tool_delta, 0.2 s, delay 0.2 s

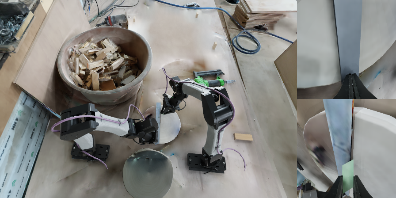R 109 888 403, -52 80 -29, 85 53 -6, 12. L 62 906 239, 56 82 -6, 82 -57 -8, 0. Camera 937, 2 87 49, 100 -2 0

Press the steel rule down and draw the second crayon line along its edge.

R488507502497498502488 L498470500512499498500
